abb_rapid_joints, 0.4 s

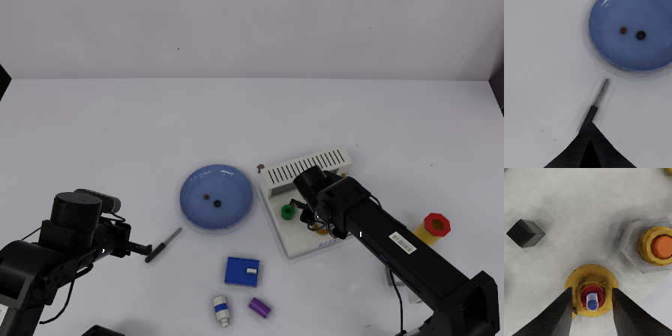R joints 32 93 74 -62 15 57, 294 -166 80, 27 -12 -95, -42 -91 -1, 29. L joints -16 54 71 -72 -1 -1, 209 248 220, 56 -14 -82, -25 -97 0, 2. Camera -45 -5 877, 52 2 -85, 2 -100 -1
T_ROB_R: MoveAbsJ [32.0,92.6,74.0,-61.7,14.9,56.5], vmax, fine, tool0;
T_ROB_R: g_MoveTo 29.0;
T_ROB_L: MoveAbsJ [-15.8,53.9,70.9,-72.0,-1.0,-0.7], vmax, fine, tool0;
T_ROB_L: g_MoveTo 1.7;

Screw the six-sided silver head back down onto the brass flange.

T_ROB_R: MoveAbsJ [19.3,98.4,92.7,-80.4,4.0,59.1], vmax, fine, tool0;
T_ROB_R: g_MoveTo 53.8;
T_ROB_L: g_MoveTo 1.4;
